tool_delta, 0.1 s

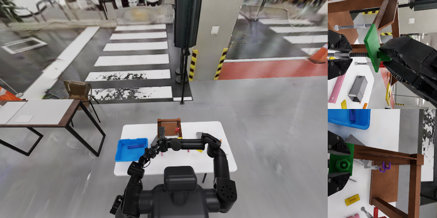R -49 1085 570, -6 80 60, 100 1 9, 33. L -54 1173 568, 69 13 72, 72 0 -69, 13. Camera 1376, -2 76 65, 100 3 0

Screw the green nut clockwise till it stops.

R503503499510502485501 L500500500500500500487
